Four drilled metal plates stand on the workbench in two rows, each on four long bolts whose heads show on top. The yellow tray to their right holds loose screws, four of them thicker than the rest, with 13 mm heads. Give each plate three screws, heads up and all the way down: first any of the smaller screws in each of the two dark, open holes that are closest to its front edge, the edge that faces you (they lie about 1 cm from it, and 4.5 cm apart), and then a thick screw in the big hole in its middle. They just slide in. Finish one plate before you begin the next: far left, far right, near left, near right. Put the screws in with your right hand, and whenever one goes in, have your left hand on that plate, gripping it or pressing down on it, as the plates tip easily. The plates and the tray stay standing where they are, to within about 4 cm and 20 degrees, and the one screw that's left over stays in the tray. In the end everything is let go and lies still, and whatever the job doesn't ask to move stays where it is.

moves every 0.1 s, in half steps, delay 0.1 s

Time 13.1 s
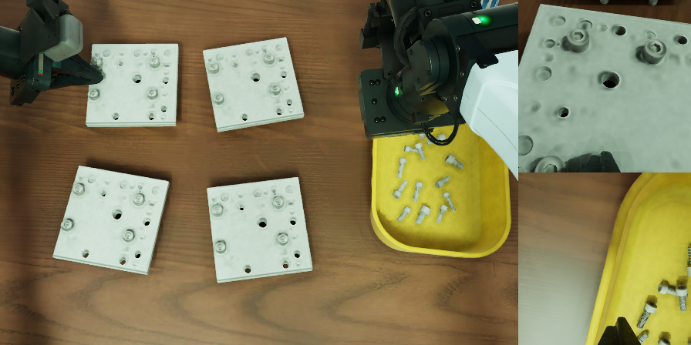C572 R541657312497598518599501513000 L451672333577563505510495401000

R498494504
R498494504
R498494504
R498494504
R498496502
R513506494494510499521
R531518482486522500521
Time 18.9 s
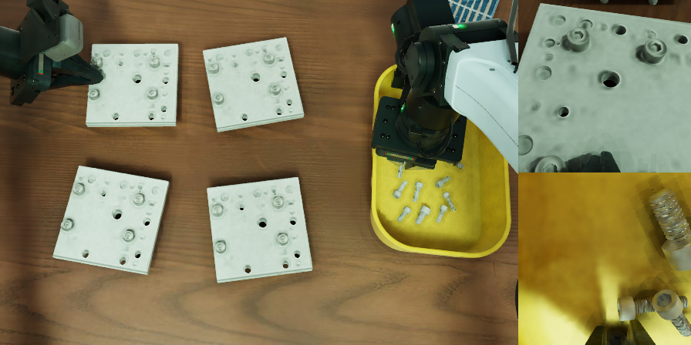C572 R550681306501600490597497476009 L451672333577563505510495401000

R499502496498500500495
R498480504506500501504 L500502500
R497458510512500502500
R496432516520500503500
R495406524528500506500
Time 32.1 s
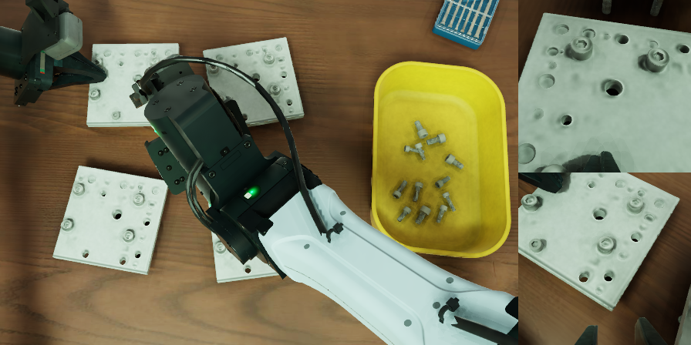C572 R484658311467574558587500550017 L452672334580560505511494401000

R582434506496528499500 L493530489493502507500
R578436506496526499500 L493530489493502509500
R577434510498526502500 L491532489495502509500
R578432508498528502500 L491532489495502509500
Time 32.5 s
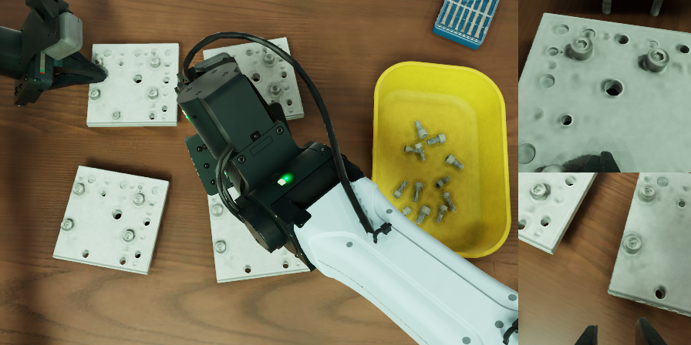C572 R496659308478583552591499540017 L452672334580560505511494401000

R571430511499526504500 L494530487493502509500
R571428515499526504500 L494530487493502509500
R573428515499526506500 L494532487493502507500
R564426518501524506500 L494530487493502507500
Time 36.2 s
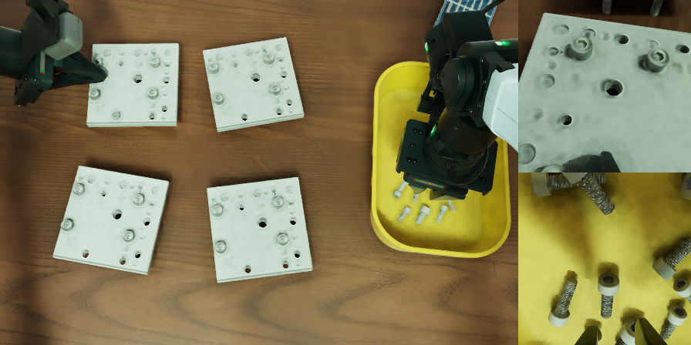C572 R555675295497599485596498472017 L452672334580560505511494401000

R502488516508500501500 L492532487493502509500
R500488514506500501500 L491532489493502509500
R498488512 L494532487493502509500
R499490510 L493530489493502509500
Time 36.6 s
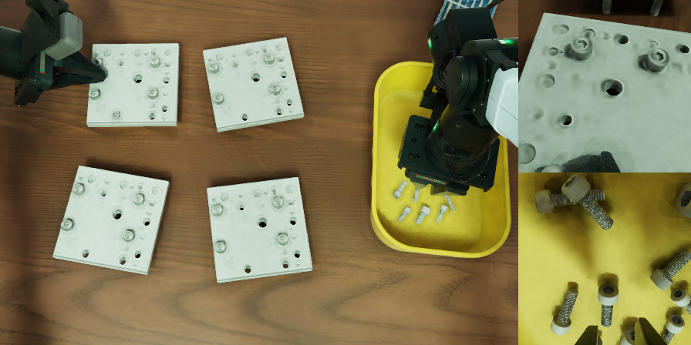C572 R555674296497599487596499471017 L452672334580560505511494401000

R499494504 L494530487493502507500
R500496500 L493530489493502507500
R500496500 L493530489493502507500
R500496500 L491532489493502509500
L491532489493502509500
R500496500 L491532489493502509500
L493532489495502509500
L493532489495502509500
L494530487493502509500
L494530487493502507500
L494530487493502507500
L494530487493502509500
L492532487493502509500
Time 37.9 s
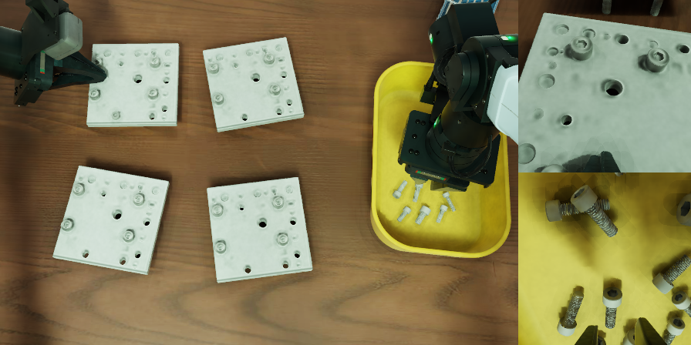C572 R555674297497599488596500471017 L452672334580560505511494401000

L492532487493502509500
L494530487493502509500
L494532487493502509500
R499510504 L494530487493502507500
R499520508 L494530487493502507500
R499518508 L493530489493502509500
R499526506 L492532487493502509500
R500534502 L491532489493502509500
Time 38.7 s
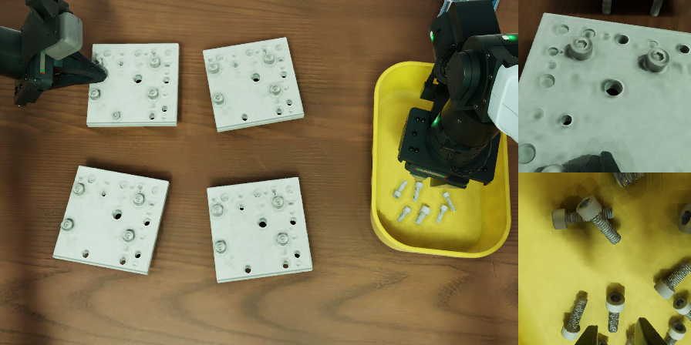C572 R555674298497599490596500471017 L452672334580560505511494401000

R500538500494500499500 L494532487493502509500
R501544490488500500500 L493530489493502509500
R502548486486500500500 L494530487493502507500
R502544486486500498500 L493530489493502507500
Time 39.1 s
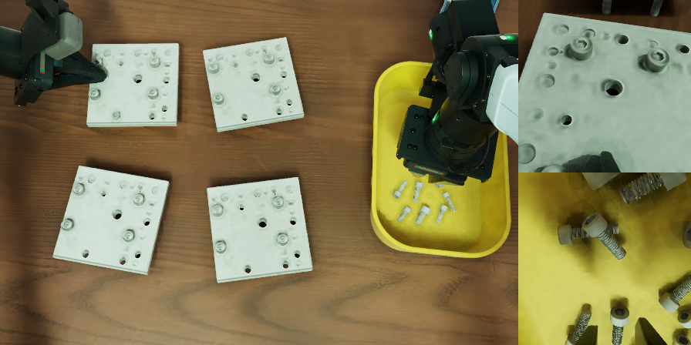C572 R555676299496599490596501471017 L452672334580560505511494401000

R502540486488500498500 L493530489493502507500
R502540488488500498500 L491532489493502509500
R502538488488500498500 L491532489493502509500
R502536488490500499500 L491532489493502509500
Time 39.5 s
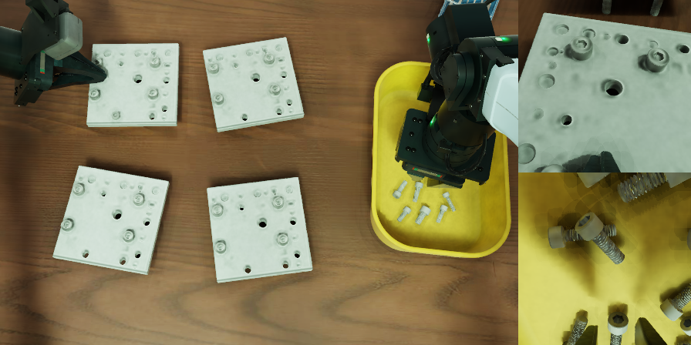C572 R555677299496599488596500471017 L452672334580560505511494401000

R501530490492500499500 L493532489495502509500
R501528490492500499500 L493532489495502509500
R501528490492500499500 L494530487493502509500
R501528490492500499500 L494530487493502507500
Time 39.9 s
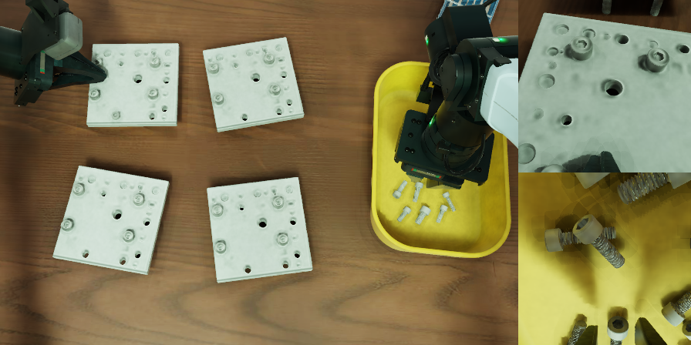C572 R555678299496599488596500471017 L452672334580560505511494401000

R501524490492500499500 L494530487493502507500
R501516490494500499500 L494530487493502509500
R501510494 L492532487493502509500
R499506494 L492532487493502509500
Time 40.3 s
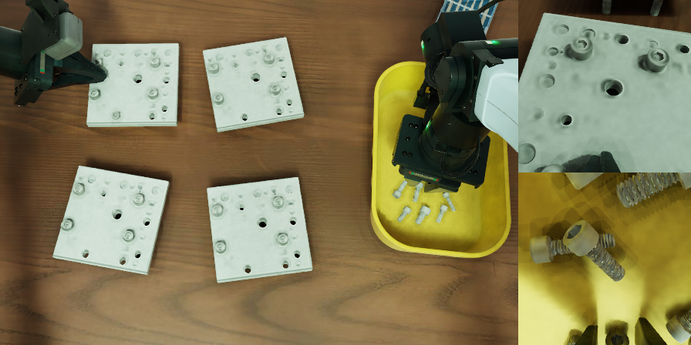C572 R555680298497599485596499471017 L452672334580560505511494401000

R499504494 L494532487493502509500
R501504494 L494530487493502509500
R499504494 L494530487493502507500
R499504496 L494530487493502507500
R501502496 L494530487493502507500
L492532487493502509500
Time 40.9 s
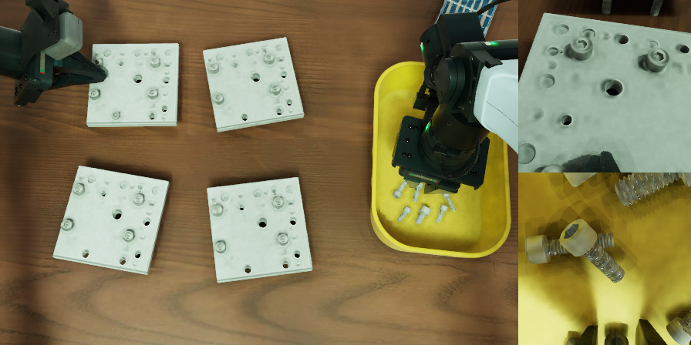C572 R555681298497599485596499471017 L452672334580560505511494401000

L492532487493502509500
L492532487493502509500
R500500498500500500494 L494532487493502509500
R498500498500500500494 L494532487493502509500
R500500498498500500492 L494530487493502509500
R502500498498500498493 L494530487493502507500
R502500498500500498494 L494530487493502507500
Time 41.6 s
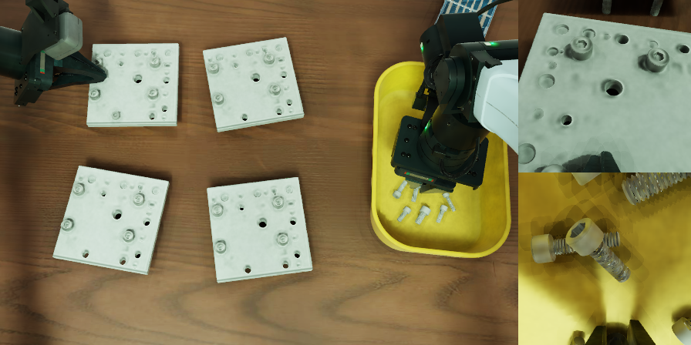C572 R554681298496599485596500471009 L452672334580560505511494401000

R502500500500500498495 L494530487493502507500
R502500498498500498495 L492532487493502509500
R501478506506500499504 L492532487493502509500
R500456516516500500500 L494532487493502509500
R501430522524500501500 L494532487493502509500
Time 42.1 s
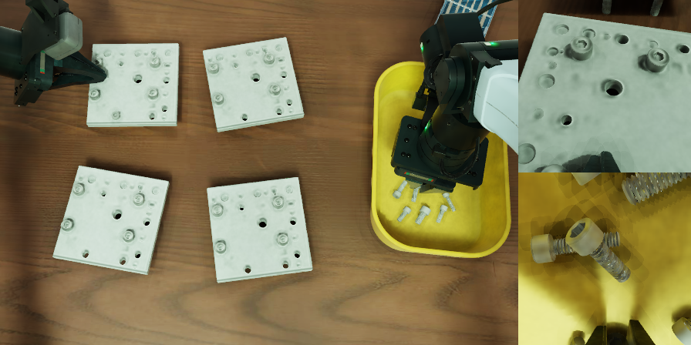C572 R554681297496599485596500471009 L452672334580560505511494401000

R500404532532500502500 L494532487493502509500
R496390532536492499500 L494530487493502509500
R495392526537484497500 L494530487493502507500
R477394521537474493500 L494530487493502507500
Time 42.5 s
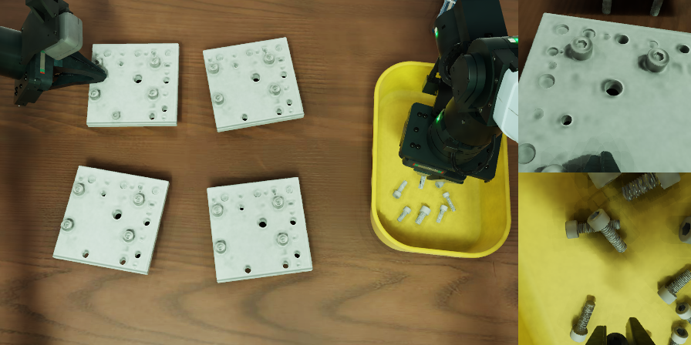C572 R555669300496600499596503472009 L452672334580560505511494401000

R461398521537468491500 L493530489493502509500
R434418526539466493500 L492532487493502509500
R422436530539468495500 L491532489493502509500
R435454522529476496500 L494530487493502509500
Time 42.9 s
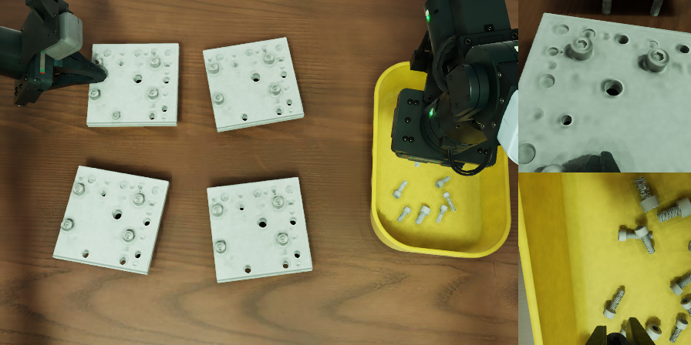C572 R544658304498598518600504491009 L452672334580560505511494401000

R435462520527478497500 L493530489493502509500
R430462525533476498500 L494530487493502507500
R435462522531478498500 L493530489493502507500
R429462519530478500500 L493530489493502509500
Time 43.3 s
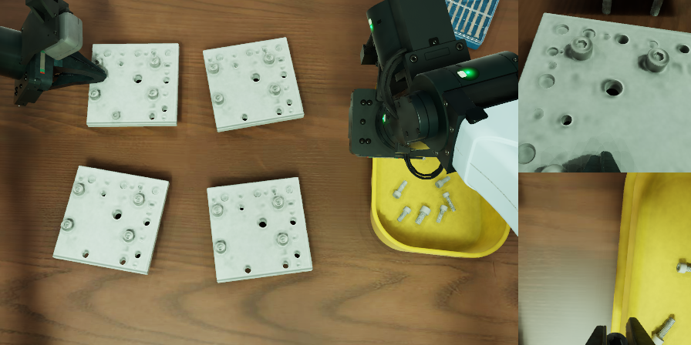C572 R533657307496595530600503503009 L452672334580560505511494401000

R426462525532478500500 L491532489493502509500
R435464522530480502500 L491532489493502509500
R431464521530478502500 L493532489493502509500
R427466523532476502500 L493530489495502509500
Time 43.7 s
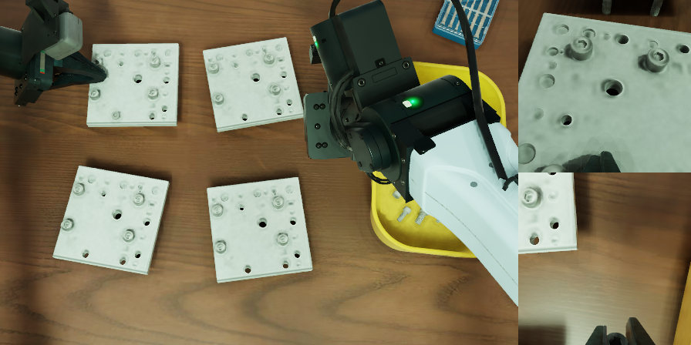C572 R524657311492591540599502513009 L452672334580560505511494401000

R431466519528478504500 L493530489493502507500
R429472517526478503500 L494530487493502507500
R425476521528476504500 L493530489493502509500
R429480519526478503500 L491532489493502509500
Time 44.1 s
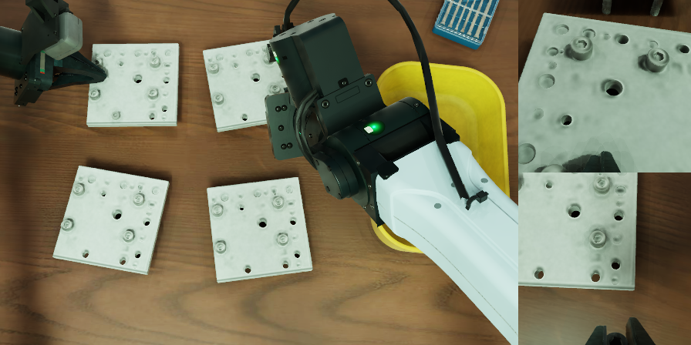C572 R512654315484583554597503525009 L452672334580560505511494401000

R428492515522476503500 L491532489493502509500
R423498516524476503500 L491532489493502509500
R430498515520478503500 L493532489493502509500
R426498511520478503500 L493530489495502507500
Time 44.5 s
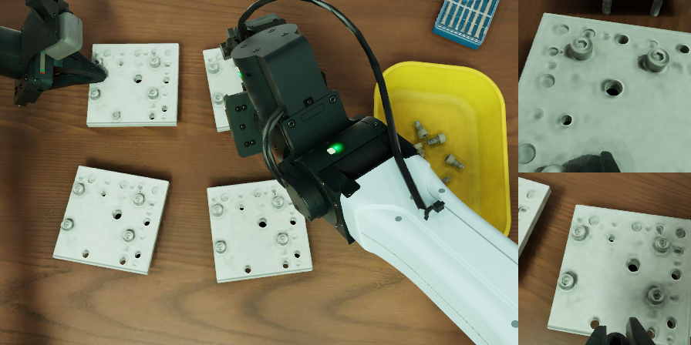C572 R500654318475575561593502536009 L452672334580560505511494401000

R419496516523476507500 L493530489495502507500
R426496513521478507500 L494530487493502507500
R424504508517476506500 L494532487493502509500
R416504509519472508500 L492532487493502509500
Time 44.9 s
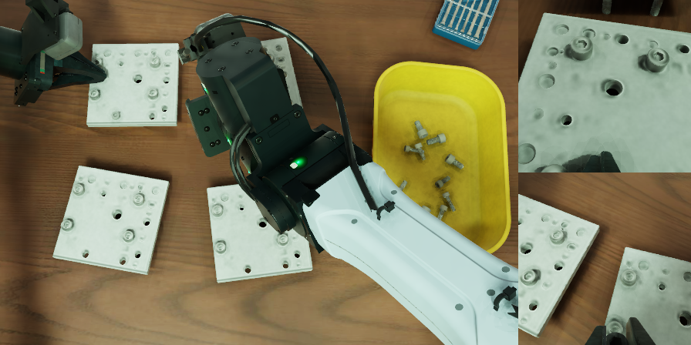C572 R488654322465564568589500546009 L452672334580560505511494401000

R421502506519474508500 L492532487493502509500
R420510498519472510500 L494532487493502509500
R426512495519472510500 L494530487493502509500
R433520489515474510500 L494530487493502509500
